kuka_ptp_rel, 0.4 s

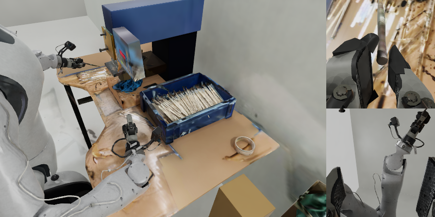R joints -70 -45 48 -82 60 -27 59, 373 -93 146, 25 94 24, -2 25 -97, 63. L joints 131 -72 -127 -123 51 2 -24, 300 530 128, 83 31 -46, 35 -94 -1, 7. Camera 212 -709 751, 35 67 -66, 88 -47 0

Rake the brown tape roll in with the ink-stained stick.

R: GRIP(64.1)
L: PTP_REL {A1 4.74, A2 3.45, A3 -5.26, A4 1.20, A5 -5.61, A6 -12.74, A7 0.97}
L: GRIP(0.0)
